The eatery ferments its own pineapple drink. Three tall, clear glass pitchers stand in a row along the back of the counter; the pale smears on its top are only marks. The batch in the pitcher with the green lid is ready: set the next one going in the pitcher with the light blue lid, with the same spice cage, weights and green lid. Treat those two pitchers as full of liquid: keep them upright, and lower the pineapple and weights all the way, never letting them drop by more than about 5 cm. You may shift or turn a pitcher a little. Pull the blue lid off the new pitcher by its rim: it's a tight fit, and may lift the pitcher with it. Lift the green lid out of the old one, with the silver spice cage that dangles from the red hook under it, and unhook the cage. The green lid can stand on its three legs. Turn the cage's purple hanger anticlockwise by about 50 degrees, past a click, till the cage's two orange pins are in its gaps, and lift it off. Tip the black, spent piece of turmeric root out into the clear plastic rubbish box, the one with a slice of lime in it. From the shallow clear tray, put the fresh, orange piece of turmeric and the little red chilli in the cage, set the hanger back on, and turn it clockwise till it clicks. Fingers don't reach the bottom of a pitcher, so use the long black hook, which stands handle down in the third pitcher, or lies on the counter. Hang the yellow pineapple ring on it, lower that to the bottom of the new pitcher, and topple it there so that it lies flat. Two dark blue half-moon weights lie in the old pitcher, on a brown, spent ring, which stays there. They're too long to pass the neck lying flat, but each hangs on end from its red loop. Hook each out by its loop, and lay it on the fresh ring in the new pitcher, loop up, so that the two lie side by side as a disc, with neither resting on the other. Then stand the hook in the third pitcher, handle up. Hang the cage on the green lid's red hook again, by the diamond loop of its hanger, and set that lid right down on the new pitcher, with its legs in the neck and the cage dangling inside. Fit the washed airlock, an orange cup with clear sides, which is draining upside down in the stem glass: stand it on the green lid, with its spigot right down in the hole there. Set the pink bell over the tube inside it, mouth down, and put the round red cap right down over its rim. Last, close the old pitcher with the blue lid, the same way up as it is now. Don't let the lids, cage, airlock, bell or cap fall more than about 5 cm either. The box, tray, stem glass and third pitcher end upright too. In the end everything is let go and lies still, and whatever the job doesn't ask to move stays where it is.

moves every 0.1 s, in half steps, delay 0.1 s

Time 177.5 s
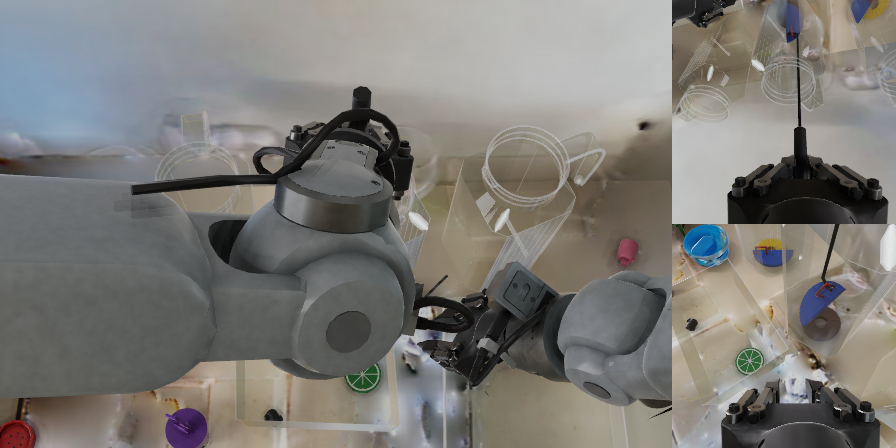C566 R531723309460589524551500586031e592572269 L509647335510571569401500514014e419566271

L502484502
hold
hold
hold
hold
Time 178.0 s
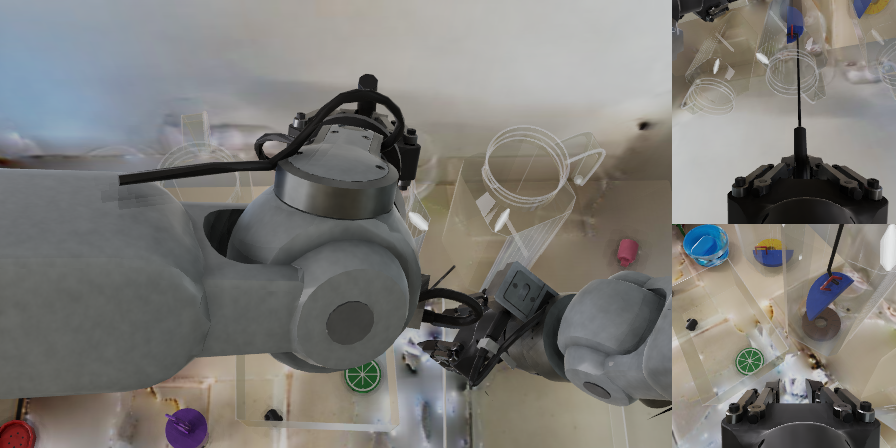C566 R531723309460589524551500586031e592572269 L510644335511571570401501515014e419565269

hold
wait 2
L500486500
L500472500
L502444502
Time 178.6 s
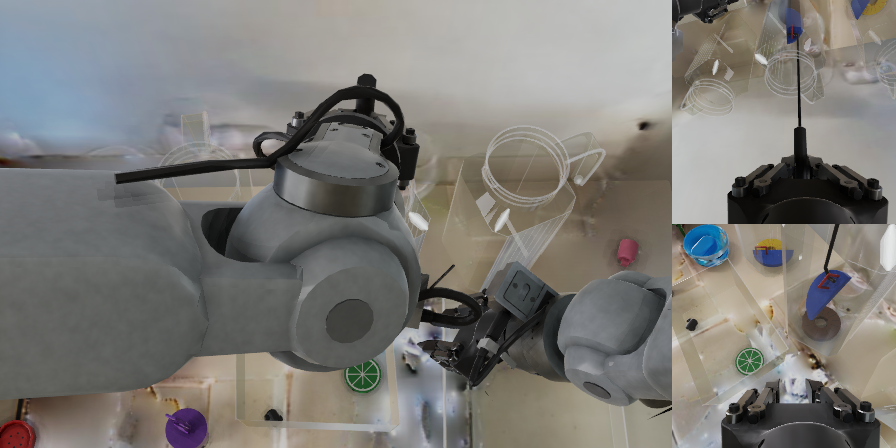C566 R531723309460589524551500586031e592572269 L509642335511571569401500515014e418564268

L502428502502502498490
L503402504
L503388504502502498490
L505374505502504498490
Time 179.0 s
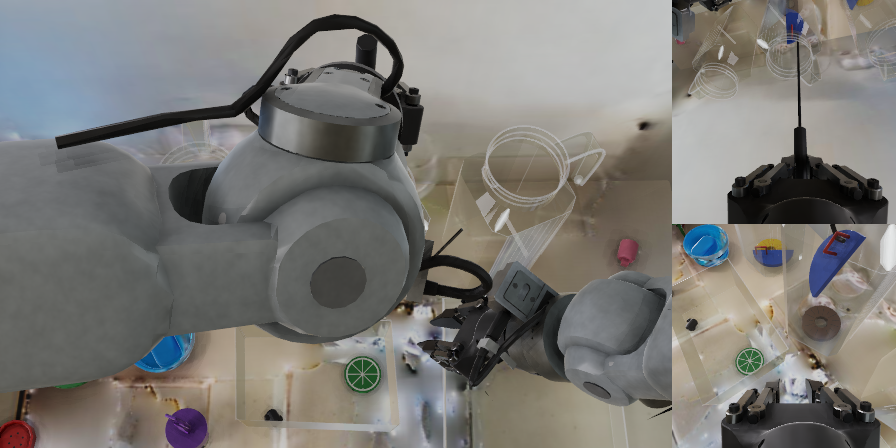C566 R531723309460589524551500586031e592572269 L509628335511571569401500516014e416562263

L503374504e498468447
L502374504502502496490e505466444
L497376506
L481396508502502498490
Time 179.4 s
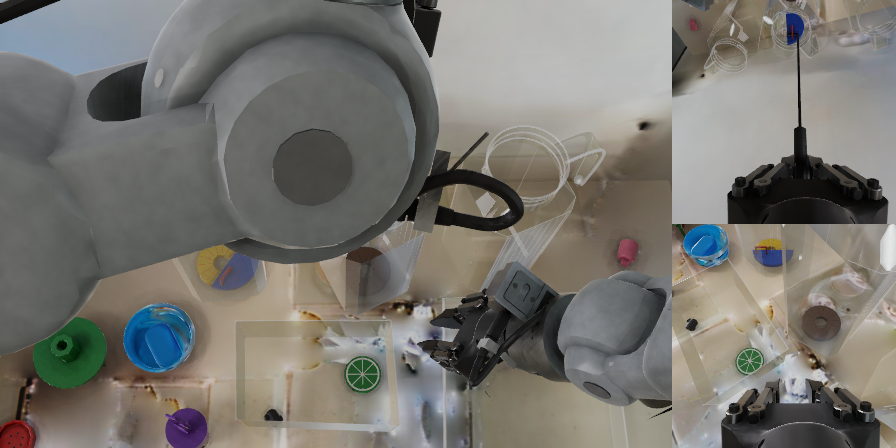C566 R531723309460589524551500586031e592572269 L509604335513571569402500519014e415557254

L473412507
L451438506e471494460
L437456504e459498455
L412480508
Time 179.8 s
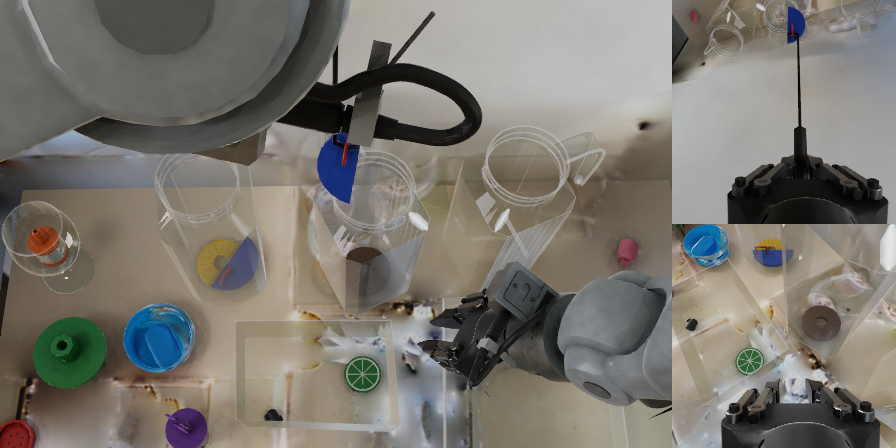C566 R531723309460589524551500586031e592572269 L500588336514570569402500520014e409557248

L403498506
L397510506
L399510504
L413510504e439534468
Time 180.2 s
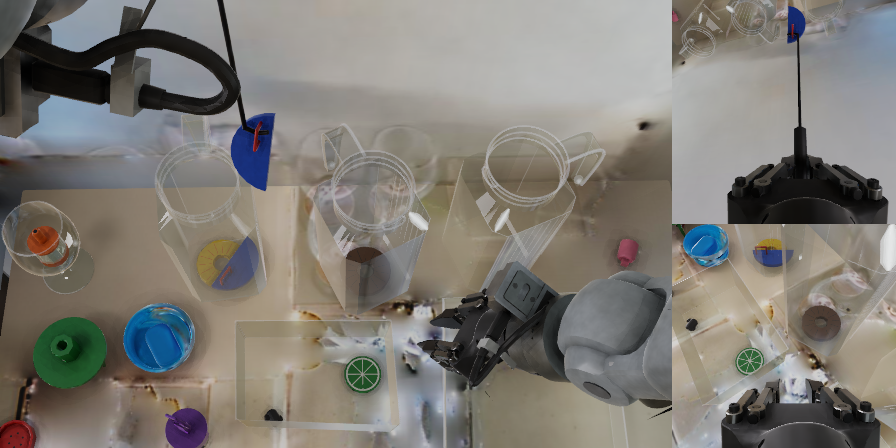C566 R531723309460589524551500586031e592572269 L481587337514570570402500520014e396562243

L429510504e453528470
L447506502
L460506501
L482502500
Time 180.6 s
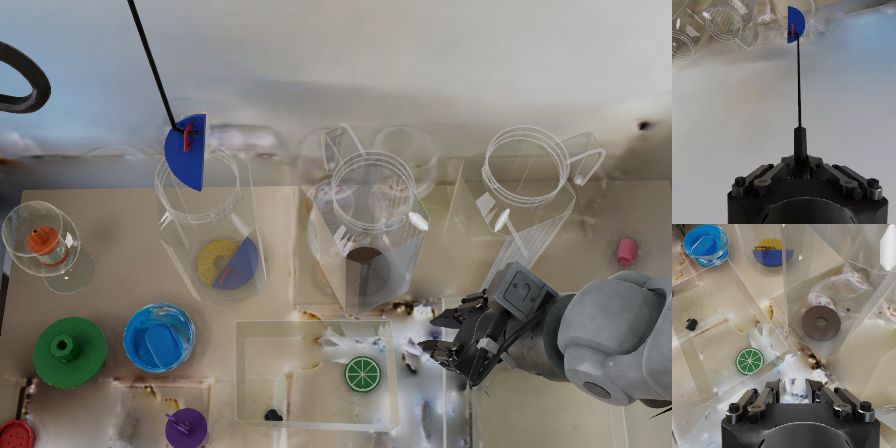C566 R531723309460589524551500586031e592572269 L467589338514570570402500520014e387568238

L496502502
hold
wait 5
L504520498
L506540497502502498490
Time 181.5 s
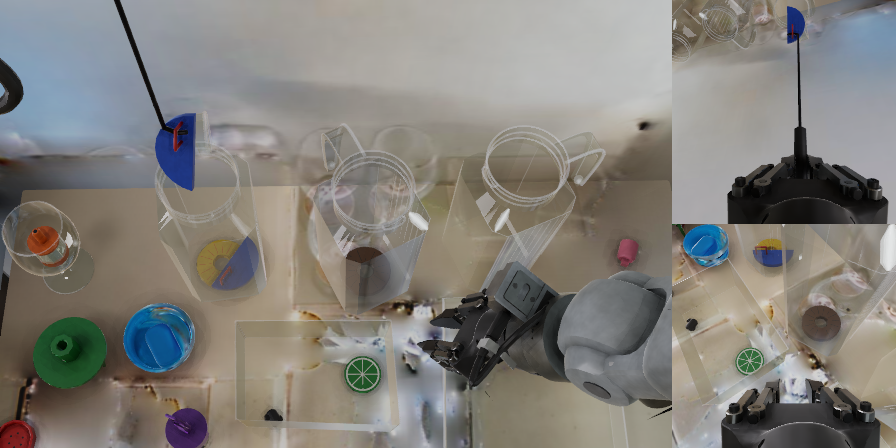C566 R531723309460589524551500586031e592572269 L466589338514570570402500520014e385569238

L505558495
L503564494
L504574497500504500490
L500582498500506500490
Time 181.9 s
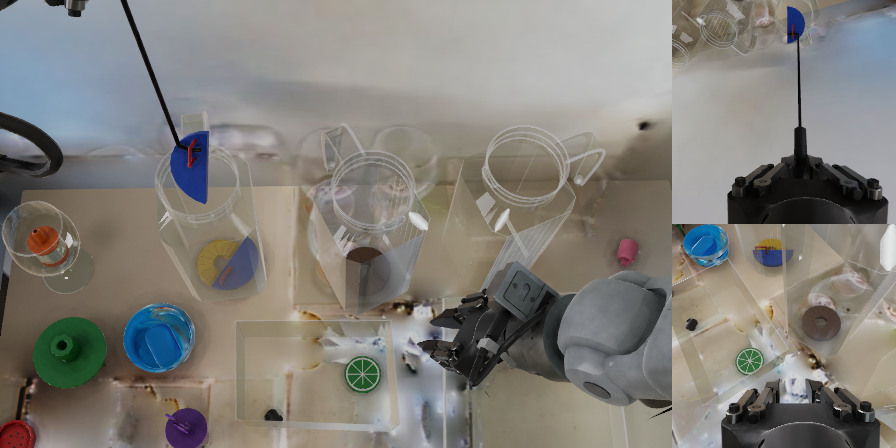C566 R531723309460589524551500586031e592572269 L467600338516569571402501521014e381574239

L500598498498518502490
L502608498498528502490
L500614498496530500490
L500614496496530500490e456574497
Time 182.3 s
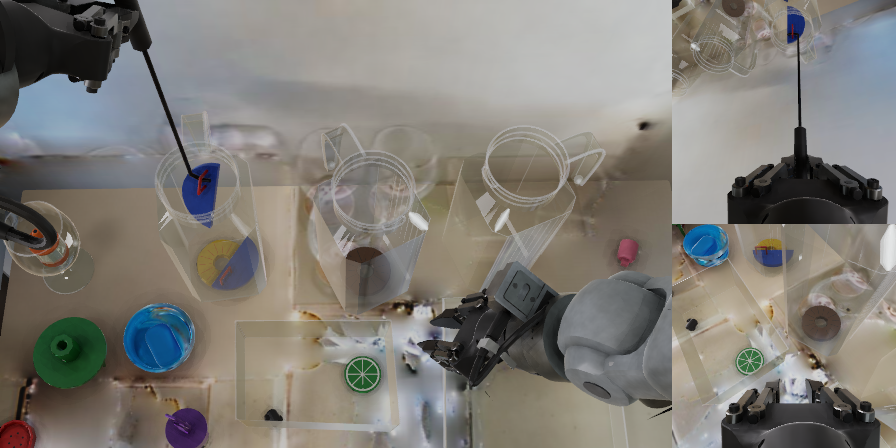C566 R531723309460589524551500586031e592572269 L467619339525569568406500535014e373586241

L492604497498526500490e461566485
L480598498498522500490
L472588499496520500490
L466582498496520500490
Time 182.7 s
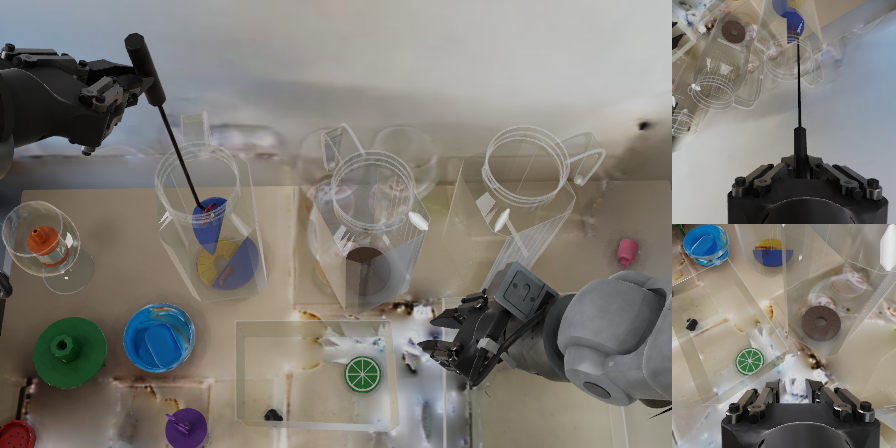C566 R531723309460589524551500586031e592572269 L464641339539569561416500554014e365600240

L486560496500512504490
L509542493501502510490
L525530493503502512490e522448515
L523534493501500510490e527442511
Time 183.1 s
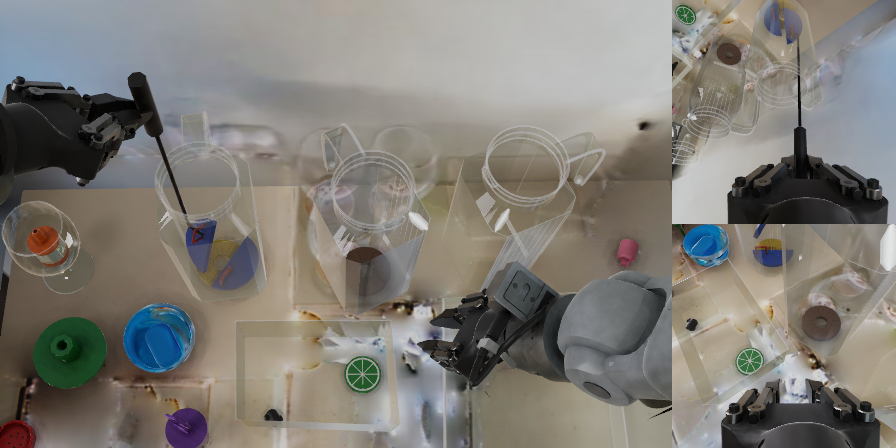C566 R531723309460589524551500586031e592572269 L464649339539570559419496558014e363603238

L508534501502498504490
L500536504502500498490
L503538510505498493490
L510538513507498491490e505494507
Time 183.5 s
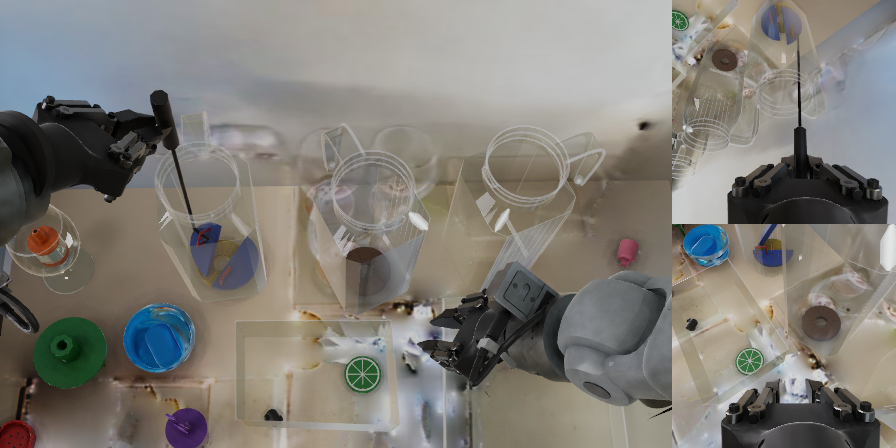C566 R531723309460589524551500586031e592572269 L466656340538569562419493558014e366598240

L511542507505498495490e509488509
L508542503504498497490
L506544503500498496490
L500548502494498497490
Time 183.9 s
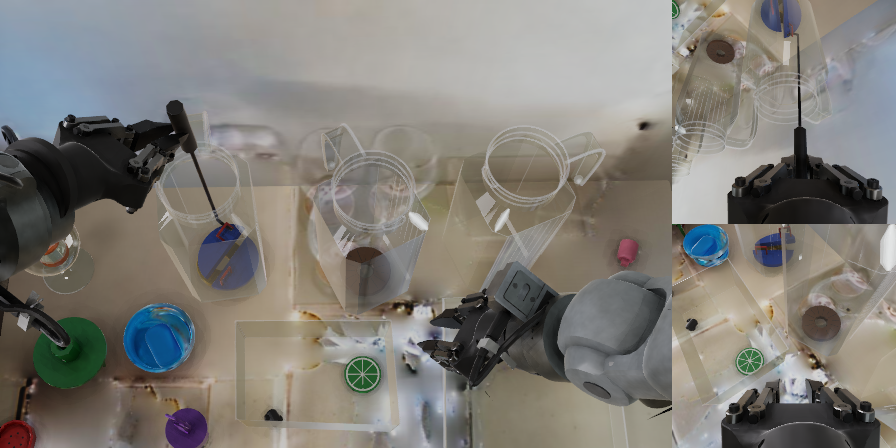C566 R531723309460589524551500586031e592572269 L468663342540565565418495556014e366598242

L498528504
L498508504
hold
hold
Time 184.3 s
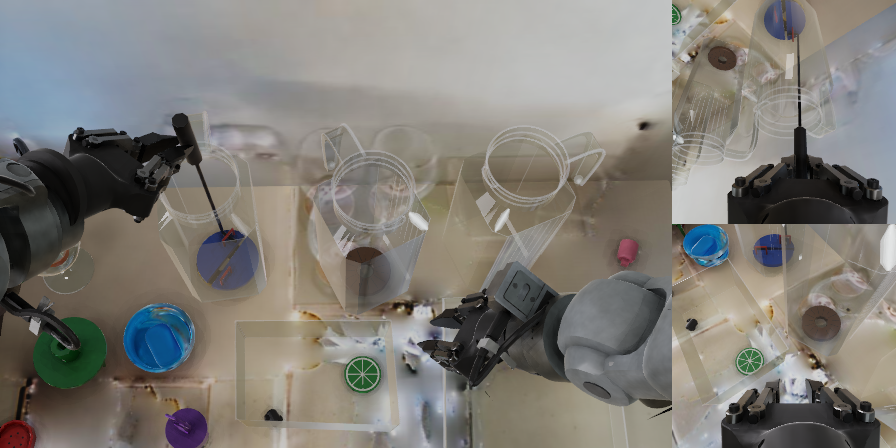C566 R531723309460589524551500586031e592572269 L468668342540566564417496556014e368598245

L498500502500474500490
L496500502500448498490
L508502487500446498490
L507502489500448500490
L503502488502458504490
